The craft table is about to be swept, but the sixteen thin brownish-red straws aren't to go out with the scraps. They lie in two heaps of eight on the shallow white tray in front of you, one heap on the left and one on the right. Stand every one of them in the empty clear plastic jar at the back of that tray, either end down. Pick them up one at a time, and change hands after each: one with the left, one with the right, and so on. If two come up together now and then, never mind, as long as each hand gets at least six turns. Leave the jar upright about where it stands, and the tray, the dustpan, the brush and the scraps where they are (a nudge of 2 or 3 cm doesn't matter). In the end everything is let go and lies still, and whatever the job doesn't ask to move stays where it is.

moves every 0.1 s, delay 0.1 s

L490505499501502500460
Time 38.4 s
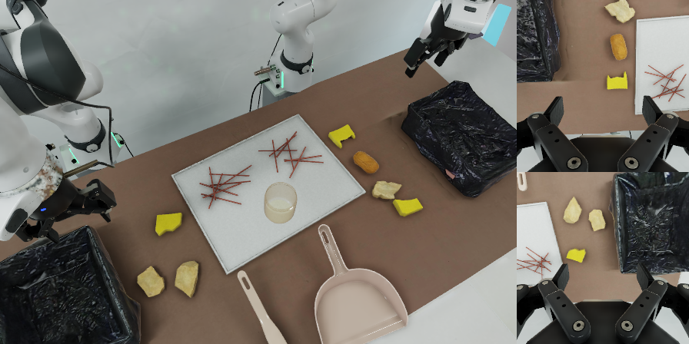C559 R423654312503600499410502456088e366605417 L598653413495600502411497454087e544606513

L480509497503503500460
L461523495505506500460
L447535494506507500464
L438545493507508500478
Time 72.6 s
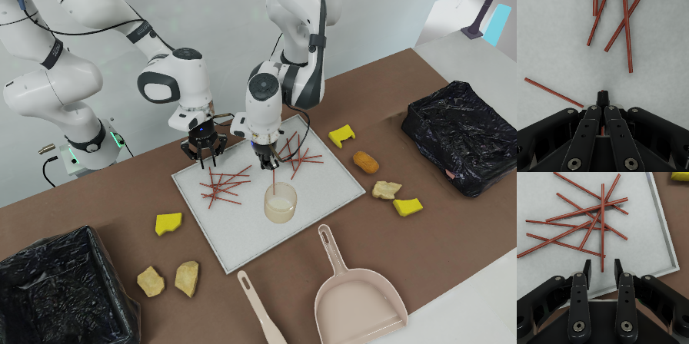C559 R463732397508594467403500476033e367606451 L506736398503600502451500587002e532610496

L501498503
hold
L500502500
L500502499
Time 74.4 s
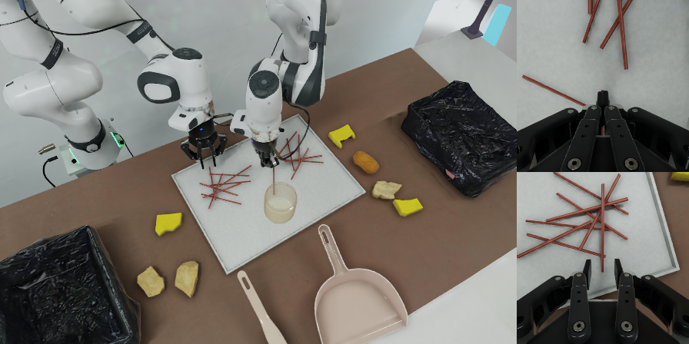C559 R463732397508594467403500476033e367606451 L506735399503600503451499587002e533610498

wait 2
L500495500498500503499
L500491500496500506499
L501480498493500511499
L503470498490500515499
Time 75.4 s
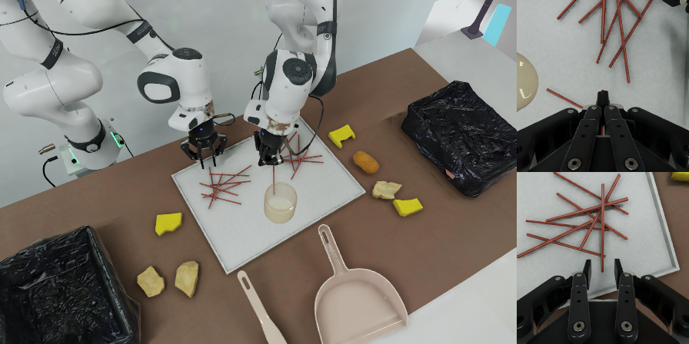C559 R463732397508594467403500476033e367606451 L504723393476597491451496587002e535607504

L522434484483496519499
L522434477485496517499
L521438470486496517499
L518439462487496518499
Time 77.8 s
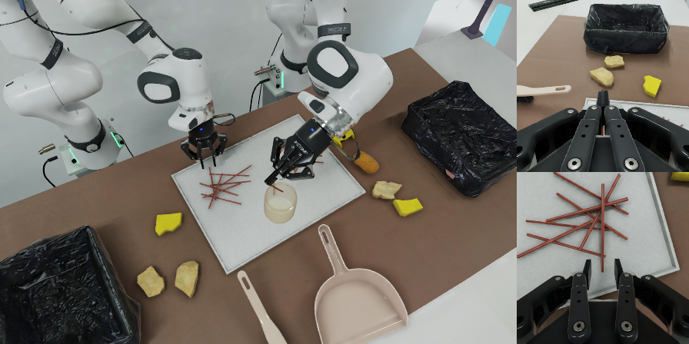C559 R463732397508594467403500476033e367606451 L506678351431551449440499580002e539610497

hold
hold
hold
hold
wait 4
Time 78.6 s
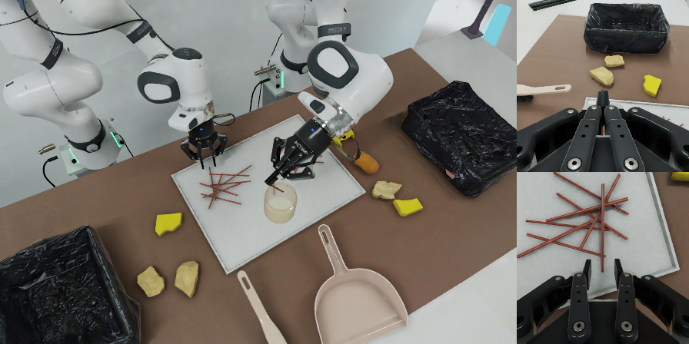C559 R463732397508594467403500476033e367606451 L506679351431551449440499580002e539610497

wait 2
R500505500 L501507502498500501499
R499510500 L503516503498501502499
R499514500 L506528505497501502499
R498517500 L508537506497501502499
R497516499 L510542505
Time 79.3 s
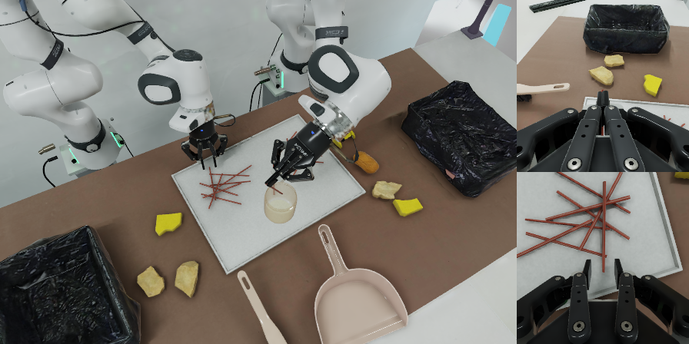C559 R463734397508594467403500476033e368606450 L506683352430548447440500580002e539610496

R497514499 L510543505
R497511500 L510540504
R496509500 L509534503
R496507500 L507524501
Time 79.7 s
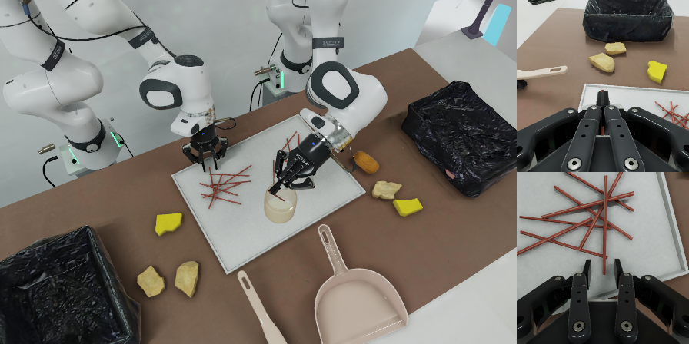C559 R464737397508595468403500475033e370606448 L509697354430548447440500580002e539612492

R496506500 L505519501
R496505499 L504515501
R496505499 L503513501
R496505499 L503510501
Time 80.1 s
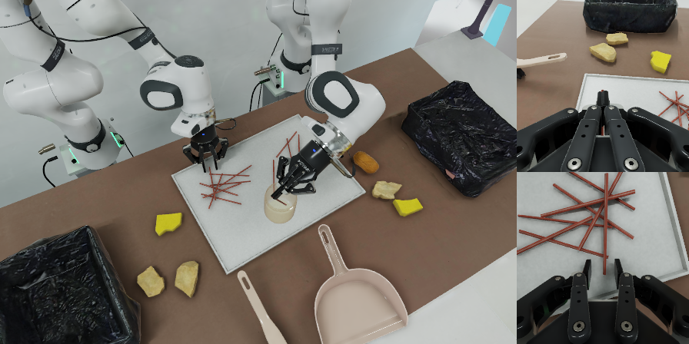C559 R464738397508595468403500475033e371606447 L511704354430548447439501580002e539613490

R496505499 L502508500
R496505500 L502507500
R497504500 L502507500
R498502500 L502505500
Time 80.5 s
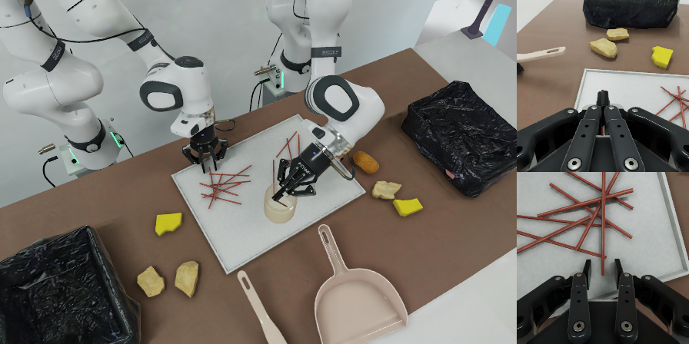C559 R463739397508594467403500476033e371606447 L511707355431548447439501579002e539613488

L501504500
R500501500 L501504500499502502499
R500502500 L501502500499502502499
R500502500
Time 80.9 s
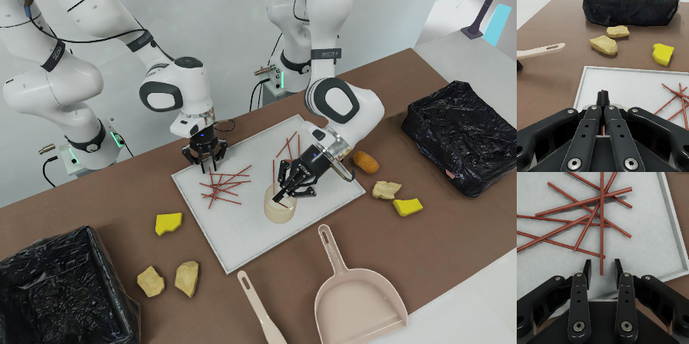C559 R463739397508594467403500476033e371606447 L512709355431548447439501580002e540614488

R500502500
R499502500
R499502500
R499502500
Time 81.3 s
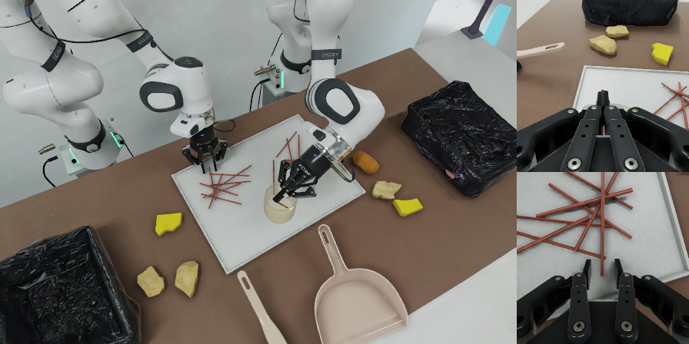C559 R463739397508594466403500476033e372606447 L512709355430548447440501580002e540614487

R499502500
R499502500 L499500498
R499502500 L498500498
R499502501 L498499498
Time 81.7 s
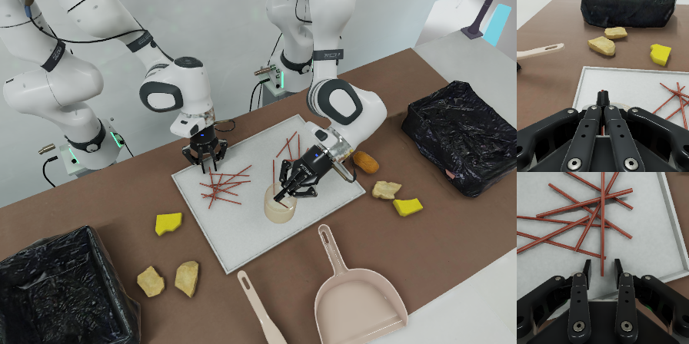C559 R463739397508594466403500476033e372606447 L512709355429547448441500581002e540614487

R499502501 L499499498
R499502501 L500499498
R499502501 L501499498
R499502501 L501500498
R499502501
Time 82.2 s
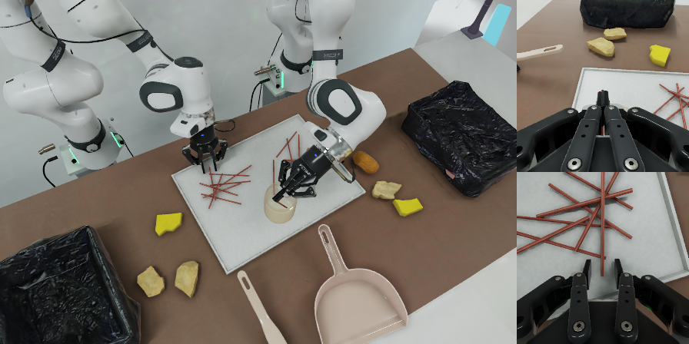C559 R463739397508594466403500476033e372606447 L512709355429546448441500581002e540614487

R499502501
R499502501
R499502501
R499502501
R499502501
R499502501500500500467
R499502501500500500467
R499502501501500500468
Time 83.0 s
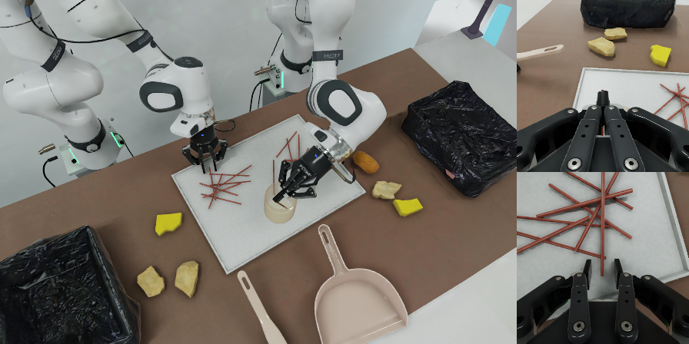C559 R463739396508594466403500476025e372606447 L512709355429546448441500581002e540614487

R498503502501500500484
R499503502
R499503502
R499503502
R499503502
R499503502
R499503502
R499503502
R499503502
R499503502
R499503502
R499503502
R499501503503500501498
R498498503504500501498
R498494503507500502498
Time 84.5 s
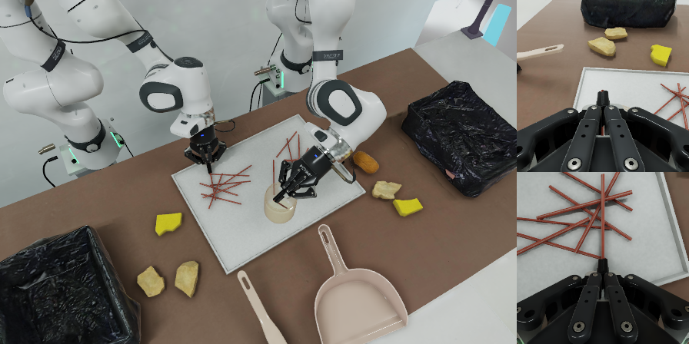C559 R463739396508594466403500476002e371606447 L512709355429547447441500581002e540614487

R498490503510499502498
R499486504512499503498
R501483506513498504498
R504485507510498503498
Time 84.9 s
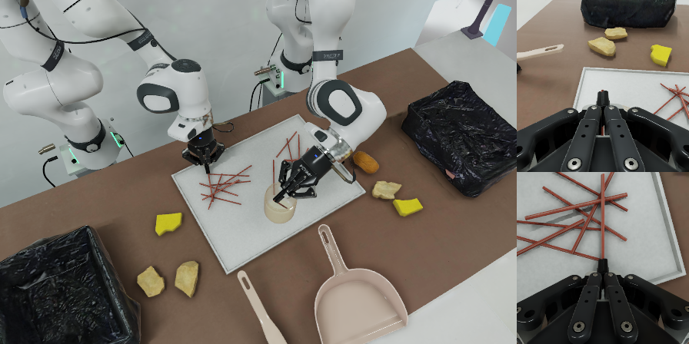C559 R462738395507596472402501478002e370606445 L512709355429547447441500581002e540614487

R506487508507498502498
R506491508505498501498
R505493508504498501498
R505493507504497501498
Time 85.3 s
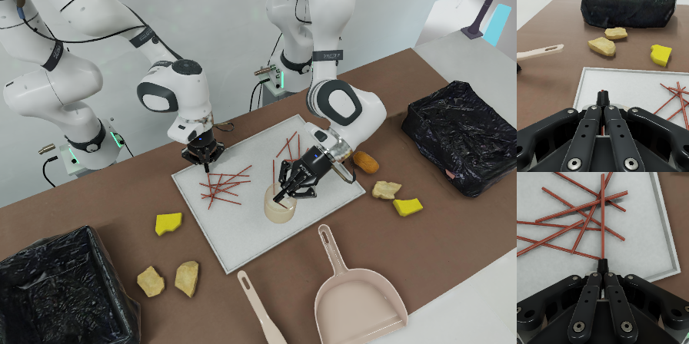C559 R461736395505597477402500478002e369605444 L512709355429547447441500581002e540614487

R505492507503497500498
R505492506503498500498
R503494503
R501497501
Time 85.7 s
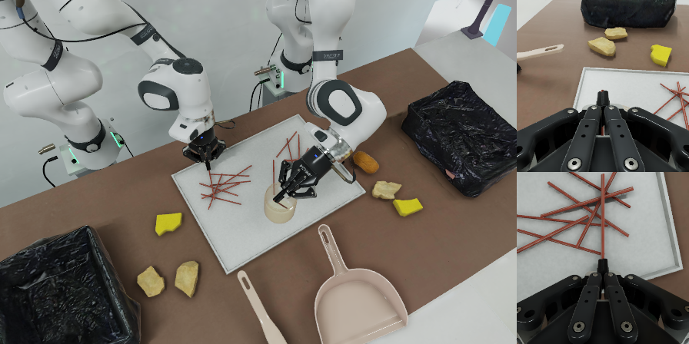C559 R463735397505598480403500476002e369605444 L512709355429547447441500581002e540614487

hold
hold
hold
R499496500503500501498 L500499500500500500521
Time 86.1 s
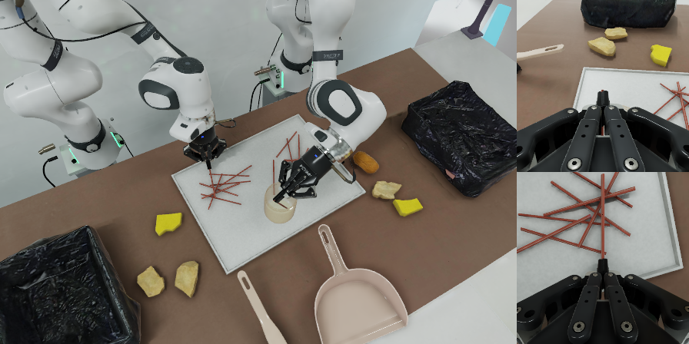C559 R463734397505598480403500476002e368605444 L512709355429547447441500581002e540614487

R499491500506500502498 L500499500500500500521
R501480498512500503498 L500492505503499498519
R503470497517500504498 L501484509506499496507
R507458493522501503498 L502477524513498490500
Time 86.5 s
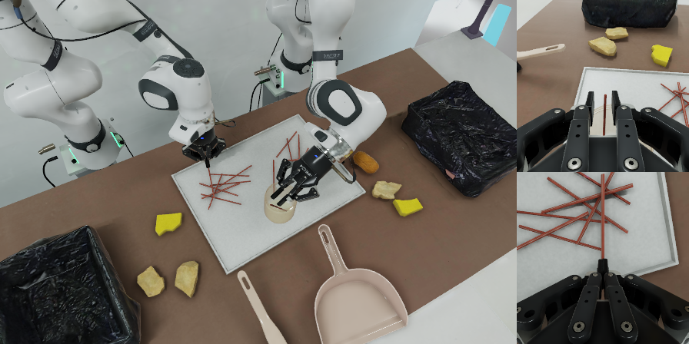C559 R462732398502599489403500476002e368605443 L512709355429547447440499580022e540614488

R512450489525503503498 L503471538519498484500
R519444482527507500498 L504473550523497480500
R526443477527511499498 L505479560524496479500
R535445469525515496498 L507493567525495478500
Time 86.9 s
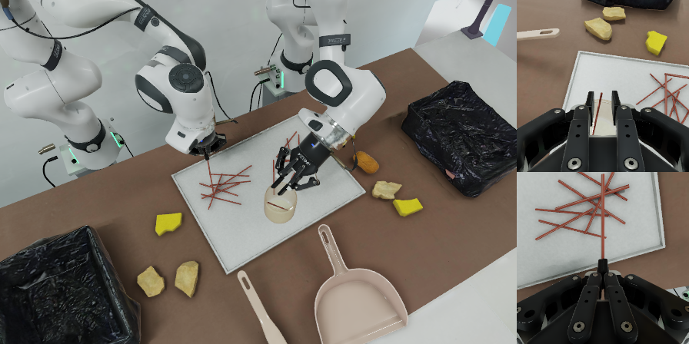C559 R464715395501599514402503480002e367604438 L512702361439567457437493578022e539610496

R540448462523519495498 L509504569525494477500
R546453459522522495498 L509514569525494476500
R548456458522525495498 L509519568525494476500
R552461460523526497498 L510524567524494475500
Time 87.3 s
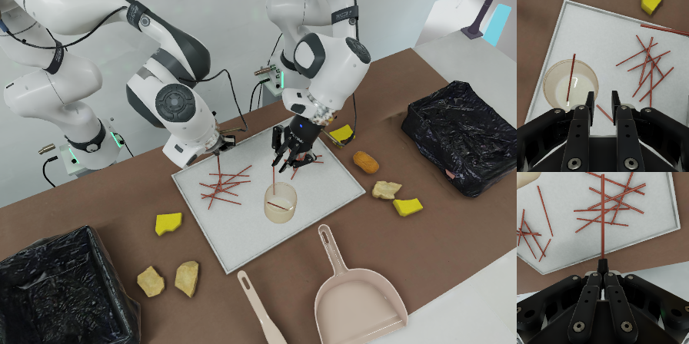C559 R477696385514591539401515503002e372605425 L513702379462589476429488570022e538607507

R554463461525527498498 L512527566524494474500
R558468464527526499498 L513531564523493474500
R562471467528526500498 L515535563522493474500
R566477474528524501498 L517542560519493475500
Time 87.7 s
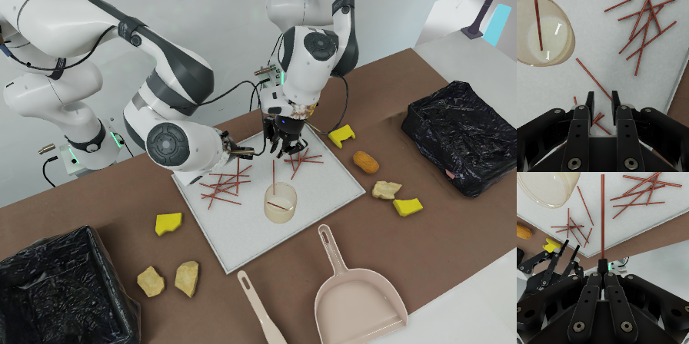C559 R493684376531578555406515531002e379609411 L514710395486599497422491562022e536606510

R569481480527522502498 L518548557518494476500
R565488491523517502498 L518553548514496481500
R562493500519513503498 L516556540511497485500
R550498506513509503498 L515548529507499489500
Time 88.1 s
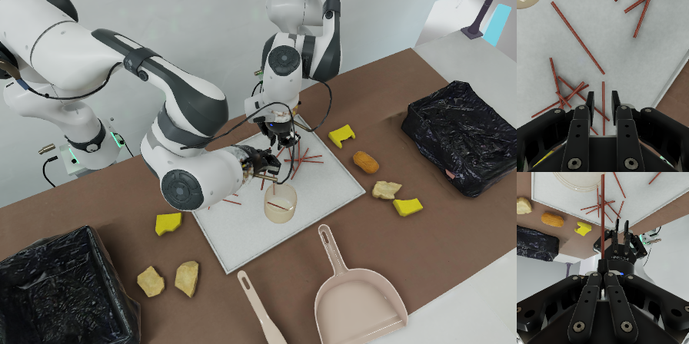C559 R509679373541564565413508548002e386615400 L515721408502600510418496556022e535606509

R540500507508507503498 L514540519504500492500
R526500502505506503498 L513525512502501494500
R515500497503506503498 L512514508501501495500
R508500494502505503498 L511507507500501495500
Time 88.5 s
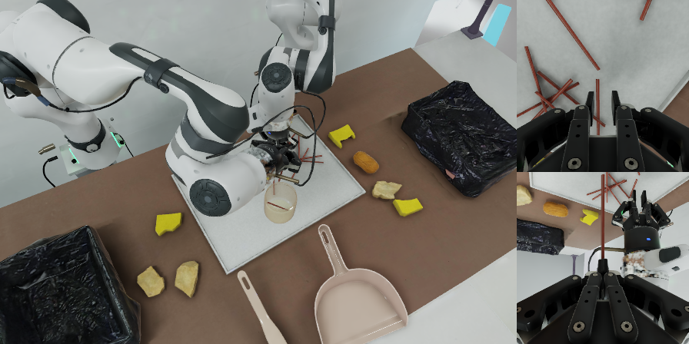C559 R520678377543559569414503551002e391620395 L516732412505599514417497555022e534607505

R505501492501505503498 L511504506500501495500
R505502493501505503498 L511504507500501495500
R505502493501505503498 L511504507501501496500
R504502494501503502498 L509503507501501497500
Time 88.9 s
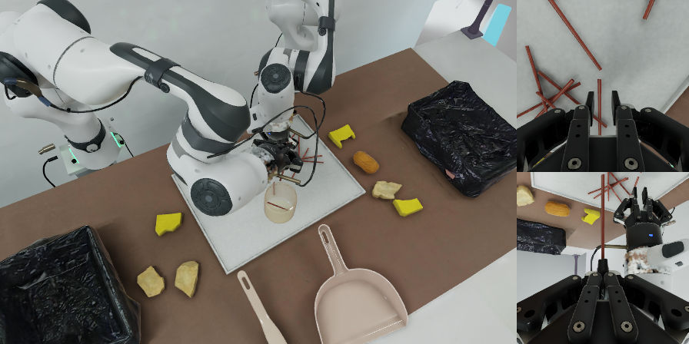C559 R520678377544559568415502553002e392620395 L516733412507599514417498555022e534607505

R502502496 L507502505
R501502497 L505500503
R500502498 L503499501
R499501499 L502498500
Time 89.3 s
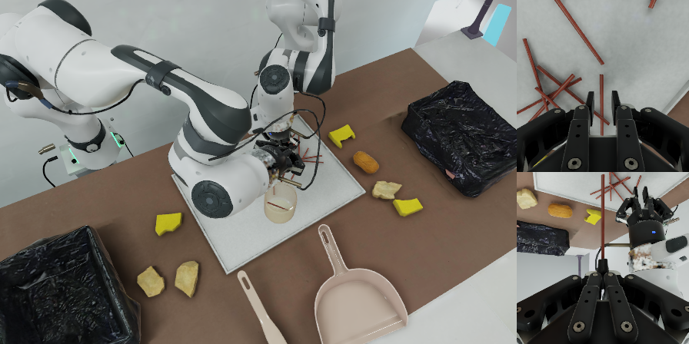C559 R522678376545558568416500555002e392621394 L518734414509598515417499556022e534607505

R498501499 L501498500
R498501500 L500498500
R498501500 L500498501
R498501500 L500498501
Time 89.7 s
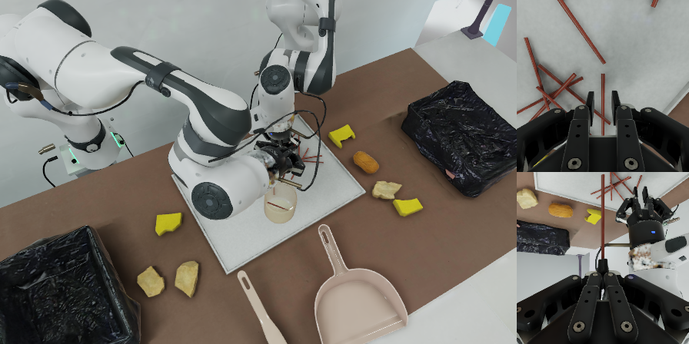C559 R522678375545558568416500555002e392621394 L518734414509598515417500556022e534607505

R498501500 L500498501
hold
hold
hold
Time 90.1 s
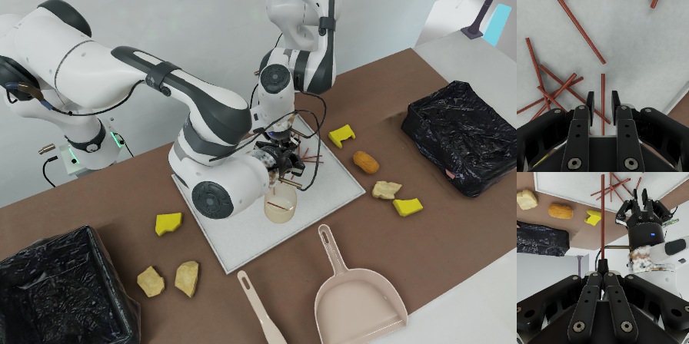C559 R522679375544559568416500555002e392621394 L518733413509599514417500556022e534607505

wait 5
R498508499 L500504500
R496517498 L499509500
R495530496 L499512500
R494540494 L499514499
R494547492 L499515496
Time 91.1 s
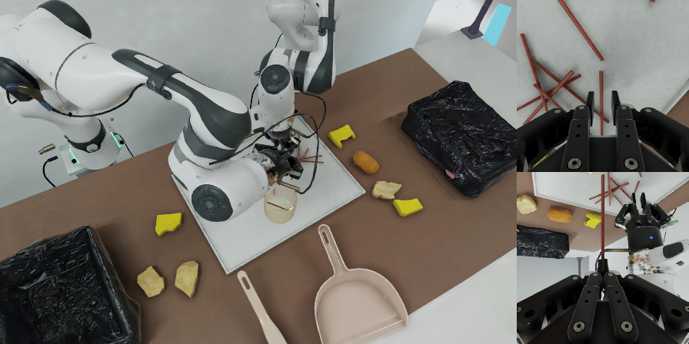C559 R520683375544559568417499555002e392622393 L519735415510598515417499556022e534607506

R494549492 L499515495
R494547492 L498513494
R494542493 L498512493
R495532495 L498511492
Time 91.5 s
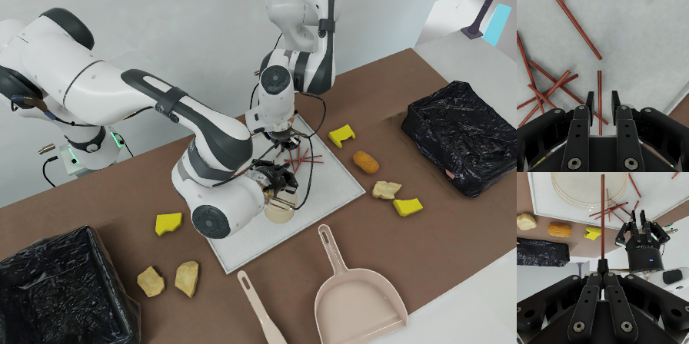C559 R519695372544559568417498555002e393624390 L519736416509598515417499556022e534607506

R496527496 L498511492
R496522497 L498512492
R496521497 L498512492
R497518498 L498512492
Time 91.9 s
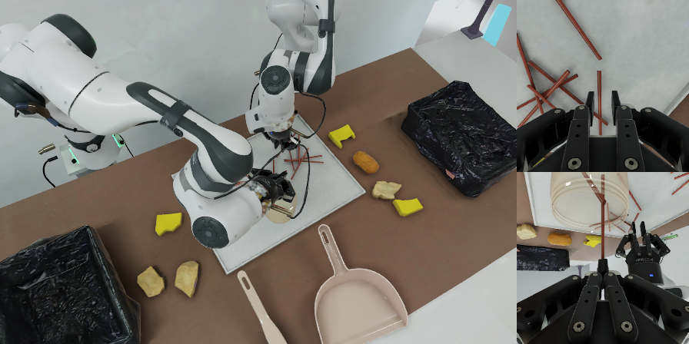C559 R518702371544559568417498555002e394626389 L519736416509598515417499556022e534607505

R497516498 L498511492
R497516498 L498511492
R497516498 L499510493
R497514498 L499507494
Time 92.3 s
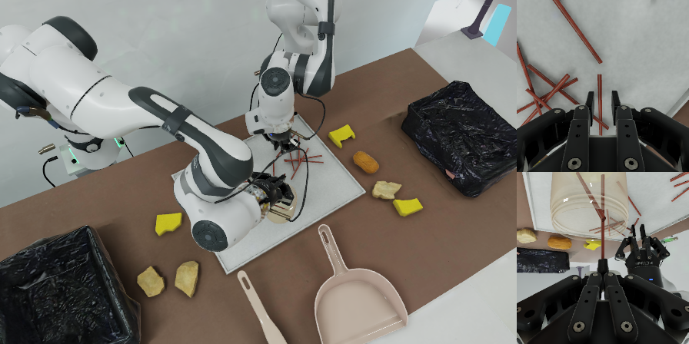C559 R518705371544559568417498555002e394626388 L519738415509599514417500556022e534607504

R498514498 L499504495
R498513498 L499500495
R498511499 L499501497
R498510499 L499502498
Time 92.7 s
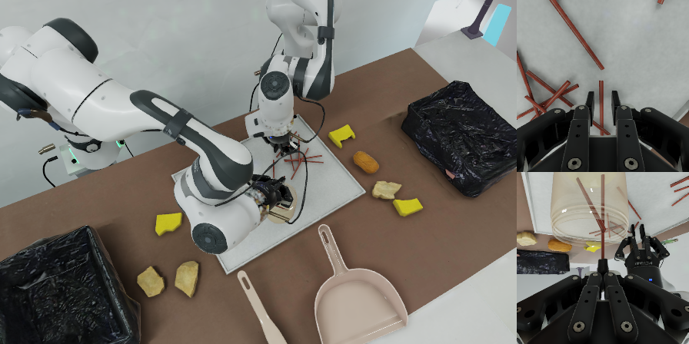C559 R517707370544559568417498555002e395627387 L518740414509599514417500556022e534608502

R498508499 L500502498
R498507499 L500502498
R498507499 L500502498
R498507499 L500502498
R498506500 L500502499
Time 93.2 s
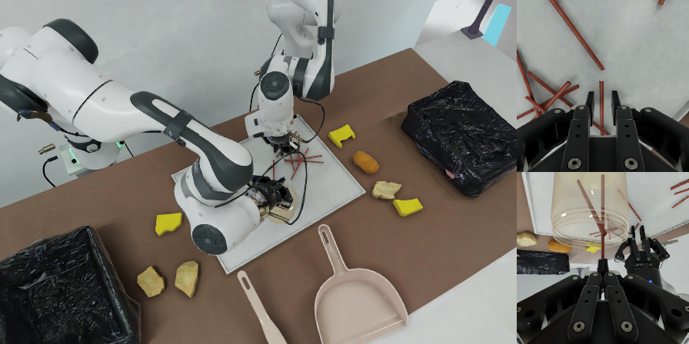C559 R517708370544559568416499555002e395627387 L518740414509599514417500556022e534608502

R499504501 L500502499
hold
hold
R502498501
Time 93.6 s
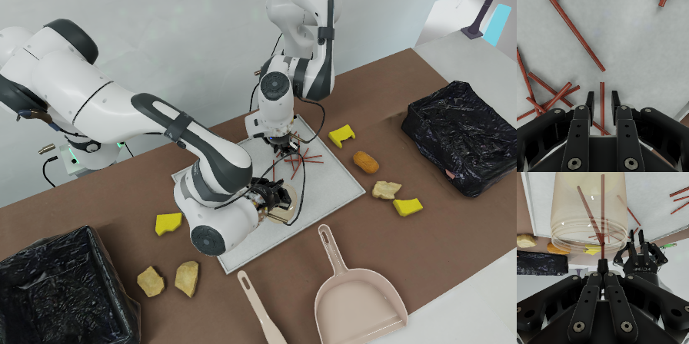C559 R516710370544559568416500554002e395627387 L518740414509599514417500556022e534608502

R502498501
R502498501
R502498501
R502498501
R502498501
R501498501
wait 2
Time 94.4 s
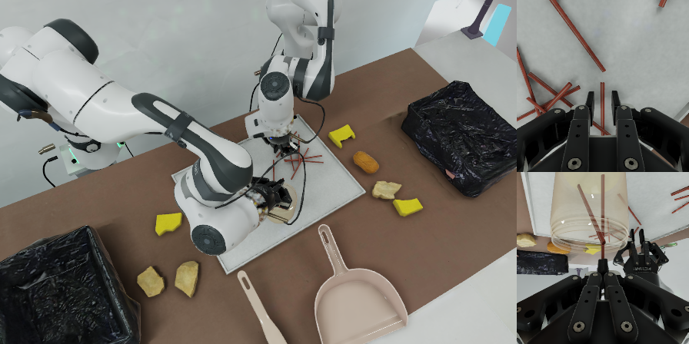C559 R517709370544559568416500554002e395627387 L518740414509599514417500556022e534608502

hold
hold
R500499500500501501520 L500502500500499499478
R500499500500501501520 L500502500500499499478
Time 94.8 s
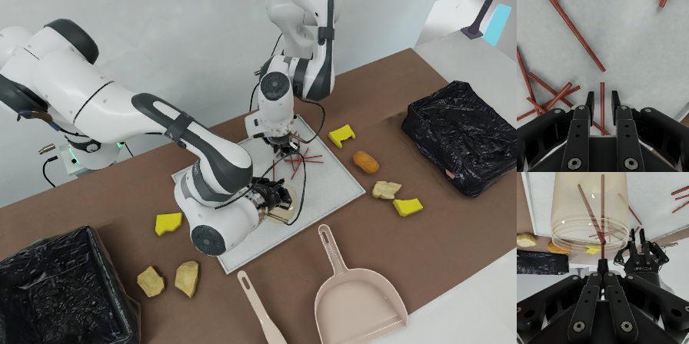C559 R517709370544559568416500555002e395627387 L518740414509599514417500556020e534608502

R500500500500500500520 L500500500500500500500
R500500500500500500508 L500500500500500500515
L500500500500500500519
L500500500500500500518
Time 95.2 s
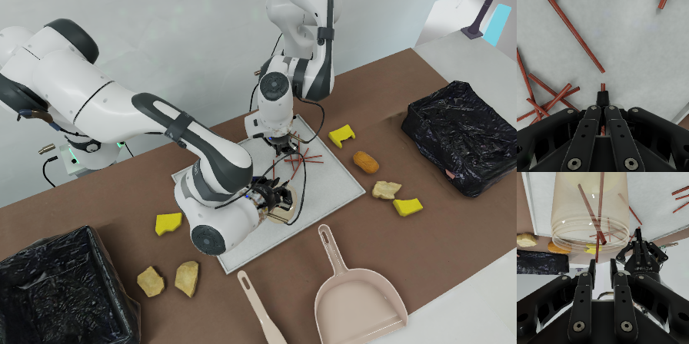C559 R517709370544559568416500555022e395627387 L518740414509599514417500556008e534608502

L499500502500500500506
L498500502
L498500502
R496492500498499501500 L498500502500500500480
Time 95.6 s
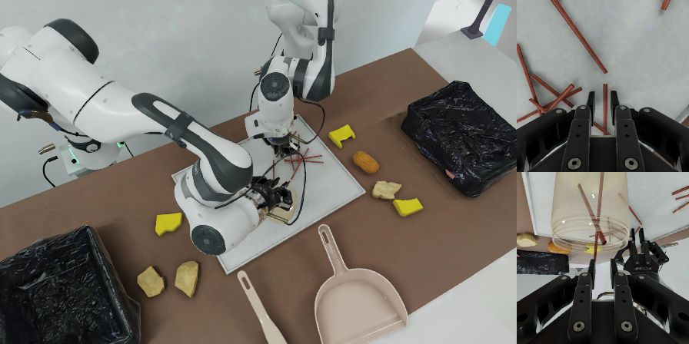C559 R517709370544559568416500555022e395627388 L519740413510599514417500556020e534608502

R491483500496498501500 L498501502500500500480
R483478499493497503500 L499501502500500500482
R474476500491496504500 L501501502
R464482501489494507500 L501494501
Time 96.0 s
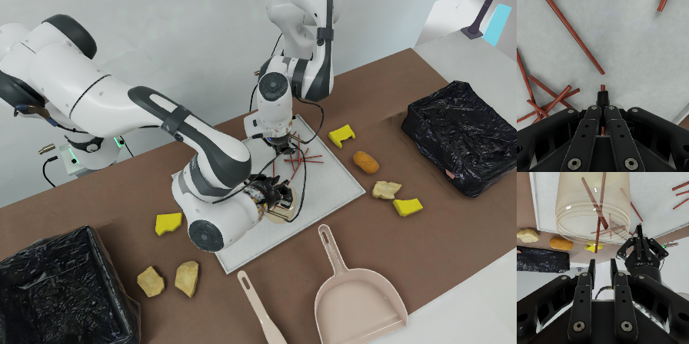C559 R516705369545560566416503554022e394625389 L518740413510599514417500556001e534608502

R458489501488493508500 L501488501499500501500
R456497502487493509500 L502475499492500506500
R455502501487493509500 L502463496485500511499
R455508501487493509500 L504448493478501516499
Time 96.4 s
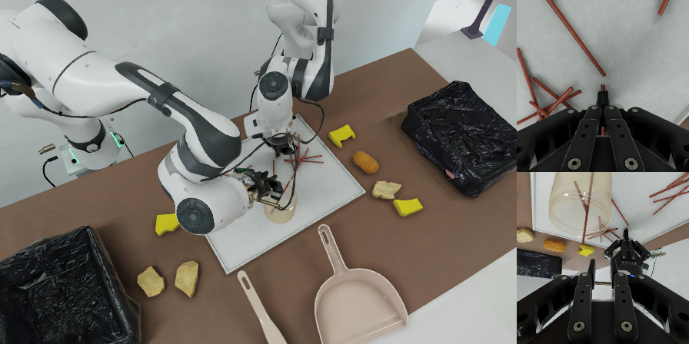C559 R508699369539569561413505550022e389619396 L517739412508599511417500556001e534608503

R454510501487492508500 L508437496475502519499
R454513501488492508500 L512429494474503521499
R455515500487492507500 L512425490474505521499
R456518499487492507500 L511425481476507521499
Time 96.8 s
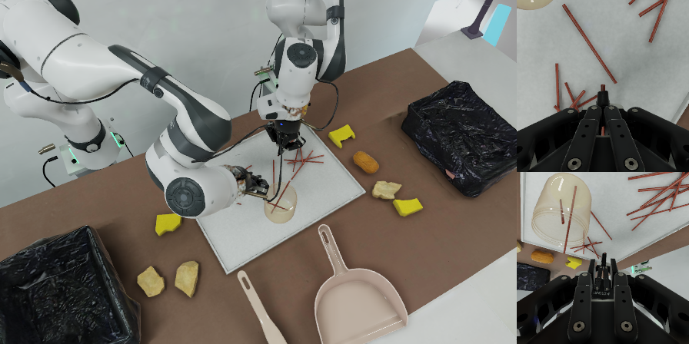C559 R498701369531578555411505544022e385614401 L519725405490599489418498557001e537605516

R457520499487492507500 L507427473478508520499
R459523498487492507500 L503431464480510520499
R460525498487492507500 L500434455480511520499
R461527498488492507500 L495437447480513521499
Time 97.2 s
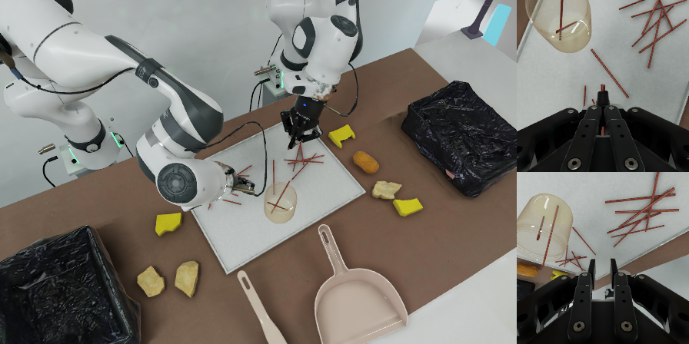C559 R487705369524584548408504538022e382611406 L524706395471591469422496562001e541605525

R462528498488492507500 L492441442480513521499
R464530497489492507500 L486448436479513521499
R466532497489492506500 L482453430478513520499
R468534497490492505500 L473460428479512518499
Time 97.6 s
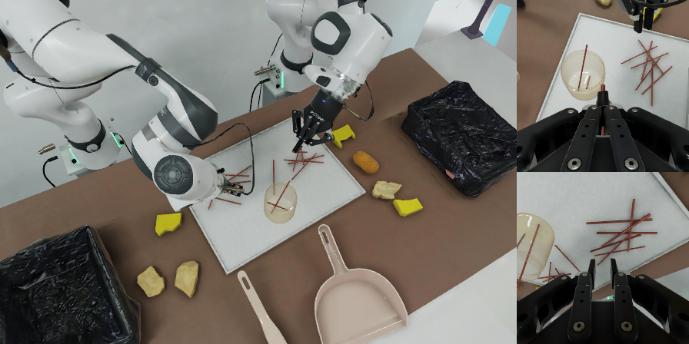C559 R478713368517590541406502533022e380609410 L524691380450575457430494571001e543605520

R470536498491493505500 L466464426479511517499
R472538498493494505500 L460470434482509514499
R475540498494495504500 L457475442484507511499
R481536498495495503500 L462478456488506508499
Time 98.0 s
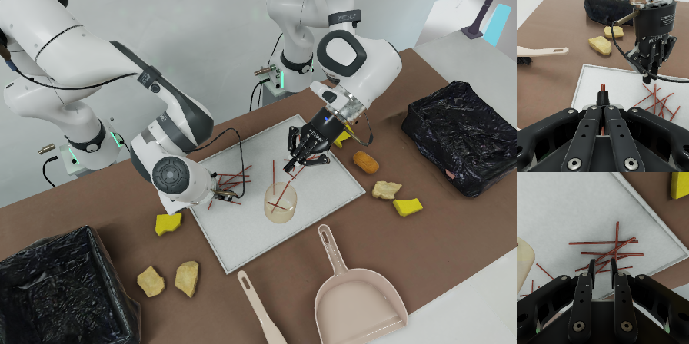C559 R471724368512592536404501530022e379609411 L516686362436559451437495577001e540607505

R486532498496496502500 L467478468490504506499
R491522498497496502500 L478477480492503505499
R495515498498496502500 L487476488493502504499
R498509497498496502500 L493476493493502504499
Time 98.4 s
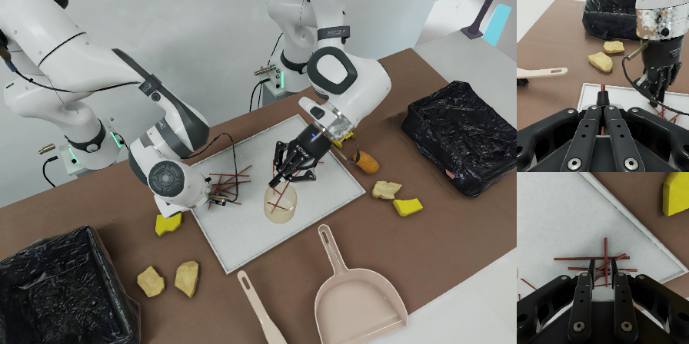C559 R467731368512593534404501529022e379609411 L508687353433555450439497579001e537610496

R500507497498496502500 L495476495493502504499
R500507497498496502500 L495477496493502504499
R500507497498496502500 L495477496494502504499
R501506497499497501500 L496480498495501503499
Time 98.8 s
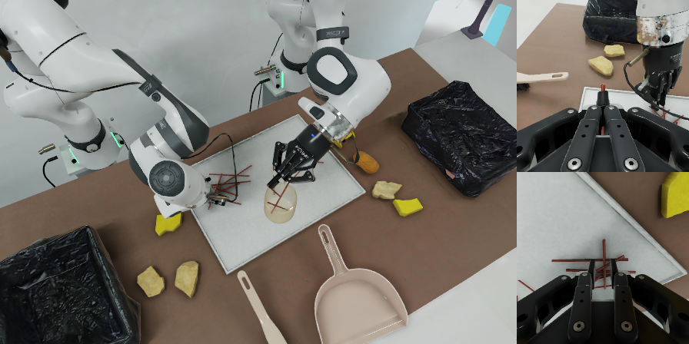C559 R466732368510594533404501527022e379609410 L507684352431552449440498580001e537610496

R502505498 L498486500497501502499
R502503498 L499492502
R503501498 L500495504
R503499498 L500497504
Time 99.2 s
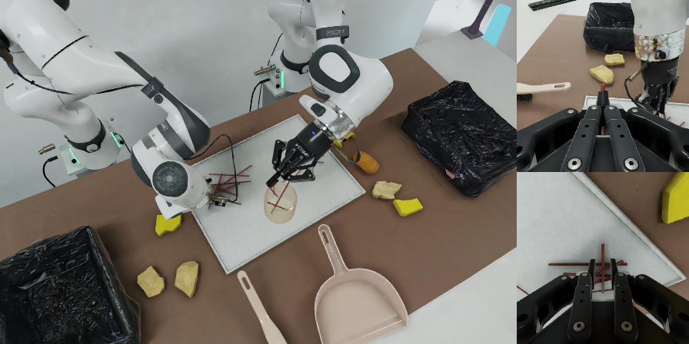C559 R466733368509594533403500526022e380609410 L507681351430550449440499580001e537610496

R503498498 L499498504
R501498499 L499500504
L499501504
L499502503
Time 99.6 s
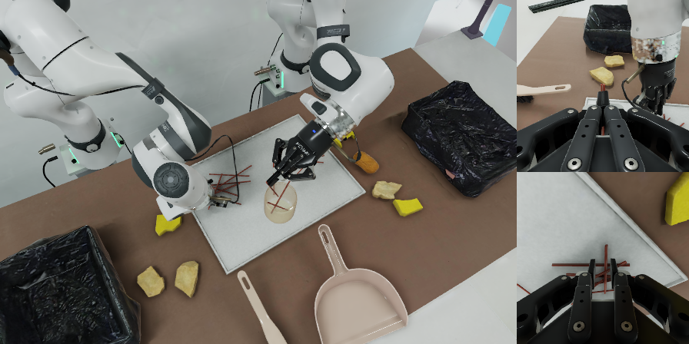C559 R467733367509594533403501526022e380610409 L507680351430549448441500580001e537610496

L500503503
L500502503
L501501502
hold
